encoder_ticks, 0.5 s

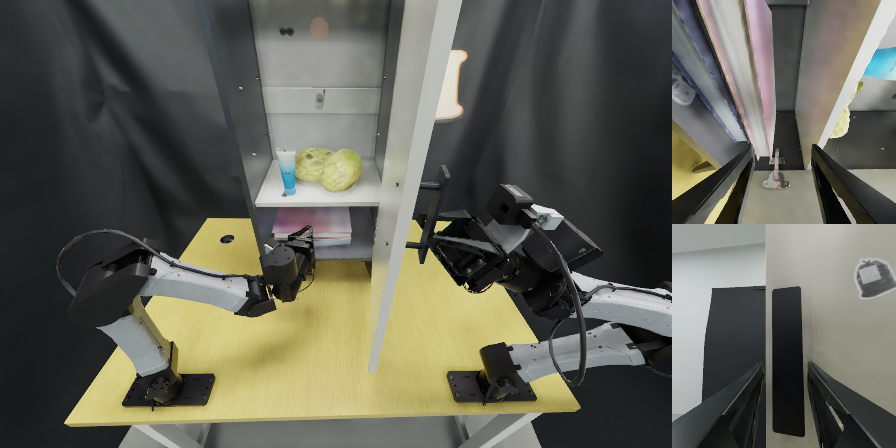R joints 82 41 50 22 -8 5, 10 -137 508, -3 86 50, 100 4 0, 47. L joints -68 93 48 46 -55 -90, 288 62 253, 97 -22 1, -1 2 100, 60. Camera -250 -5 723, 79 -1 -61, -1 -100 0
2986,2518,2615,2298,1954,2101,47,1277,3107,2597,2573,1427,1026,60

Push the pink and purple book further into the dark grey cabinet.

2990,2521,2613,2300,1961,2099,46,1279,3102,2597,2546,1422,1025,60
